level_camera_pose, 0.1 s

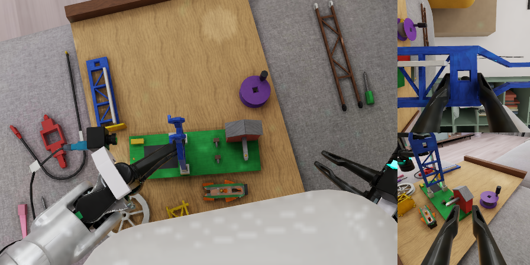R 188 628 83, -78 25 57, 59 0 81, 14. L -29 607 105, 83 0 56, 0 -100 0, 28. Camera 781, 0 98 20, 100 0 0
R547657271422525557559500581014 L493652276583500556500400500028

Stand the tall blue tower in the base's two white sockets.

R547657271422525557559500581013 L493653276583500556500400500000
